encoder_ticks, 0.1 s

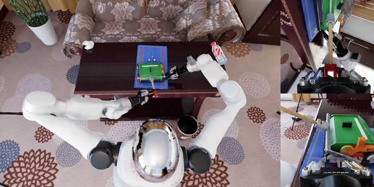R joints -141 -57 75 54 88 18 -75, 585 -103 37, -11 81 -57, 99 14 0, 28. L joints 117 34 -57 -137 159 -7 26, 402 -21 143, 56 -80 -22, 44 5 90, 30. Camera -84 43 1054, 46 2 -89, 6 -100 1
438,1404,2902,2660,3045,2255,1189,28,3383,2438,1404,491,3852,1969,2348,30

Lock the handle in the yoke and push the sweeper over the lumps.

438,1404,2902,2660,3045,2255,1189,29,3383,2438,1404,491,3852,1969,2348,0
